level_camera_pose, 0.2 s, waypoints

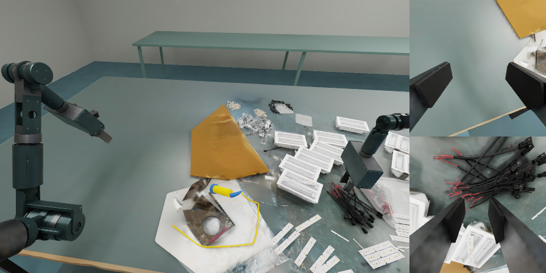R 540 600 481, 3 100 1, -19 2 -98, 30. L -367 410 541, 21 90 37, 87 0 -48, 72. Base. Camera 682, 0 61 79, 100 0 0
R635650370503600501481502402030 L408603385521590537587500452072 B500500500

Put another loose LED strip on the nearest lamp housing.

R655653355504600501481502402030 L408603385521590537587500452071
